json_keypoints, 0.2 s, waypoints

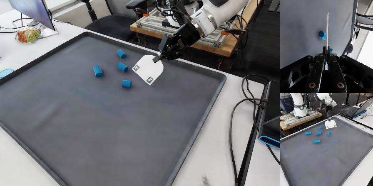R 441 110 106, 66 -53 -54, 51 -20 83, 3. Camera 892 379 474, -54 -44 -72, -57 82 -6
{"arm": {"points": [362.1, 173.9, 169.9, 435.1, 112.9, 95.8, 447.2, 108.1, 115.4]}}

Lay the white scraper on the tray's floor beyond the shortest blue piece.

{"arm": {"points": [425.1, 153.3, 168.6, 492.3, 85.5, 95.2, 502.4, 80.6, 111.7]}}
